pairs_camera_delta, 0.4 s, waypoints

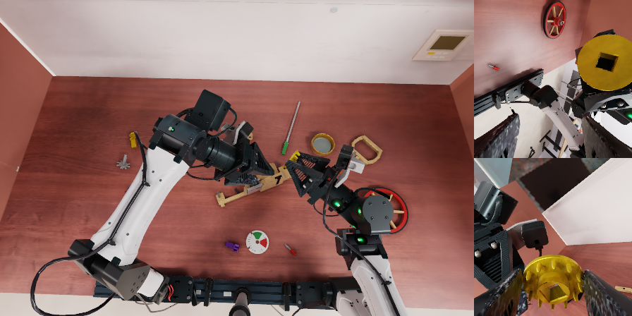R 131 5 638, -75 -65 13, 46 -37 81, 51. L 52 36 634, 79 39 47, 60 -38 -70, 51. Camera 934, -1 -38 -93

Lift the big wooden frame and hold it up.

R: position x=+96 y=-59 z=+79 rotation rx=-11.0 ry=+23.1 rz=+15.0 grip=-40 | L: position x=+3 y=+19 z=+94 rotation rx=+22.3 ry=-5.4 rz=+19.7 grip=-1
